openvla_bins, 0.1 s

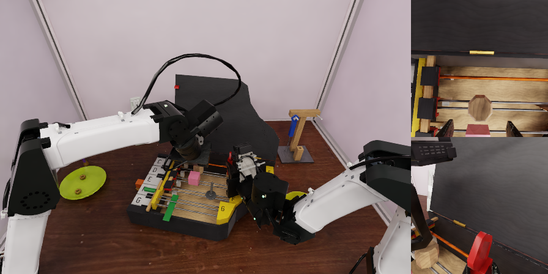R 76 80 648, -35 -55 76, 94 -24 25, 18. L -27 67 664, 14 36 92, 98 11 -19, 50. Camera 630, -1 -78 -62

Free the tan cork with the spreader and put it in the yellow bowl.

128 128 128 128 128 128 0 128 129 130 128 128 128 136
